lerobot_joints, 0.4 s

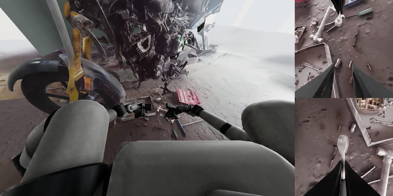R joints -5 47 -27 -103 -1 8 -61, 448 -104 145, 1 70 -71, 100 -5 -3, 7. L joints -5 57 -34 -127 -10 21 -48, 429 67 199, 16 -59 -79, -98 1 -20, 33. Torso joints 16. Base. Camera 67 59 750, 70 0 -71, 0 -100 0
{"right_j1.pos": -5.1, "right_j2.pos": 47.0, "right_j3.pos": -26.9, "right_j4.pos": -102.9, "right_j5.pos": -1.3, "right_j6.pos": 7.8, "right_j7.pos": -60.6, "right_grip.pos": 7, "left_j1.pos": -5.1, "left_j2.pos": 56.7, "left_j3.pos": -33.8, "left_j4.pos": -127.1, "left_j5.pos": -10.2, "left_j6.pos": 21.2, "left_j7.pos": -48.2, "left_grip.pos": 37, "t1.pos": 16.3, "forward.pos": 0.0, "left.pos": 0.0, "turn_left.pos": 0.0}

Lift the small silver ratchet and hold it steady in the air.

{"right_j1.pos": -7.7, "right_j2.pos": 46.7, "right_j3.pos": -20.4, "right_j4.pos": -93.1, "right_j5.pos": 5.7, "right_j6.pos": -9.8, "right_j7.pos": -75.4, "right_grip.pos": 0, "left_j1.pos": -4.3, "left_j2.pos": 50.6, "left_j3.pos": -32.3, "left_j4.pos": -123.1, "left_j5.pos": -9.7, "left_j6.pos": 6.2, "left_j7.pos": -48.0, "left_grip.pos": 38, "t1.pos": 16.3, "forward.pos": 0.0, "left.pos": 0.0, "turn_left.pos": 0.0}
